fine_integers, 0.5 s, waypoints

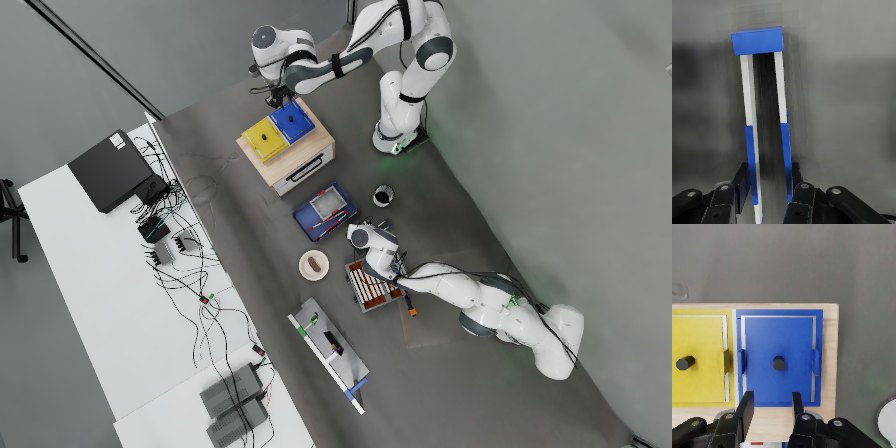R 399 -721 380, -5 -1 -100, -99 -15 5, 33. L 292 -146 19, -35 -3 -94, 8 -100 0, 34. Camera 563 -58 1479, -8 -15 -99, -86 50 0
39865,-72146,38016,23471,-20272,-456,3314,29243,-14604,1947,30775,1264,-5512,3402

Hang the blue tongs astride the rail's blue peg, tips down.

39866,-72150,38029,23468,-20270,-454,3301,29865,-13140,17993,30923,1333,-4888,3424
